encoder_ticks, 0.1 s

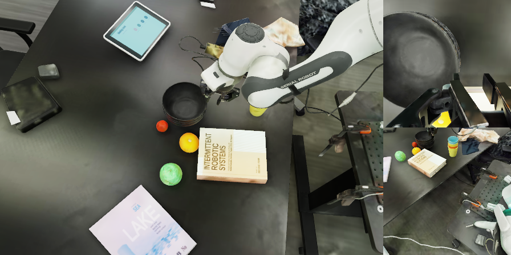R joints -5 40 -6 -98 8 151 -100, 708 -133 134, 19 -2 -98, -98 10 -19, 35. Camera 749 396 976, 3 -44 -90, -100 -7 0
1988,2508,1982,930,2137,3762,908,35

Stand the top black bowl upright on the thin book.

1980,2515,1988,948,2138,3764,894,35
